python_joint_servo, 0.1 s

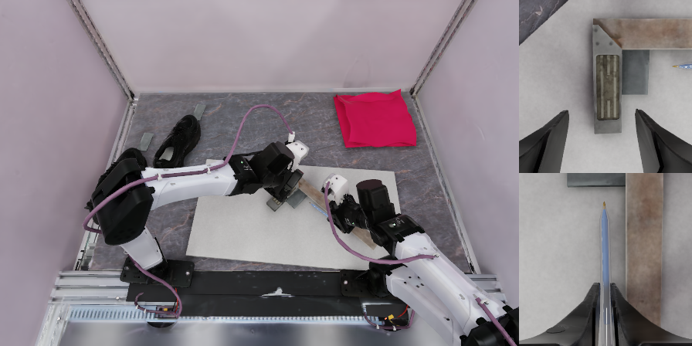R joints 23 43 18 -21 -18 -18, 176 -183 58, 46 55 -70, 76 -65 -1, 9. L joints -55 97 65 -17 -10 -11, 252 -32 103, 49 -43 -75, -66 -75 0, 60. Camera -139 -13 851, 49 5 -87, 6 -100 -3
right.servo_j([0.403, 0.758, 0.311, -0.370, -0.322, -0.312])
right.gripper.move(0.009)
left.servo_j([-0.955, 1.694, 1.136, -0.290, -0.171, -0.187])
left.gripper.move(0.060)

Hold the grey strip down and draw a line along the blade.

right.servo_j([0.405, 0.811, 0.242, -0.223, -0.307, -0.311])
right.gripper.move(0.000)
left.gripper.move(0.061)
